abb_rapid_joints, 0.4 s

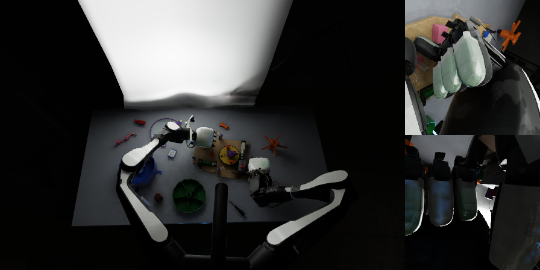R joints -47 -64 32 83 76 -125, 318 -179 24, 10 47 -88, -98 21 1, 16, tips 44 91 63, 48 52 71, 19 76 -1, 32 72 -13, 47 73 -29. L joints 30 -85 104 94 -53 20, 482 67 15, 1 -4 -100, 0 -100 4, 0, tips 16 -83 62, 20 -60 66, 9 -76 -4, 27 -74 -14, 44 -77 -30. Camera -31 42 1209, 42 2 -91, 5 -100 0
T_ROB_R: MoveAbsJ [-47.3,-63.8,32.0,83.3,75.6,-125.2], vmax, fine, tool0;
T_ROB_R: g_MoveTo 15.7;
T_ROB_R: Set_thumb [43.9,90.6,63.3];
T_ROB_R: Set_index [47.8,52.4,71.2];
T_ROB_R: Set_middle [19.3,75.9,-1.1];
T_ROB_R: Set_ring [32.1,72.2,-12.9];
T_ROB_R: Set_little [46.6,72.7,-28.6];
T_ROB_L: MoveAbsJ [30.3,-84.6,103.6,93.9,-52.9,19.5], vmax, fine, tool0;
T_ROB_L: g_MoveTo 0.0;
T_ROB_L: Set_thumb [16.3,-82.9,61.6];
T_ROB_L: Set_index [19.9,-60.5,66.4];
T_ROB_L: Set_middle [9.0,-75.9,-4.3];
T_ROB_L: Set_ring [27.1,-74.1,-14.2];
T_ROB_L: Set_little [44.4,-77.1,-29.7];

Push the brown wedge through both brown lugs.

T_ROB_R: MoveAbsJ [-47.3,-63.8,32.0,83.2,75.4,-125.1], vmax, fine, tool0;
T_ROB_R: g_MoveTo 25.1;
T_ROB_R: Set_thumb [43.9,90.9,63.4];
T_ROB_R: Set_index [47.9,52.3,71.2];
T_ROB_L: MoveAbsJ [31.3,-84.7,103.2,95.5,-51.9,19.1], vmax, fine, tool0;
T_ROB_L: Set_thumb [16.4,-82.9,61.6];
T_ROB_L: Set_little [44.4,-77.1,-29.6];
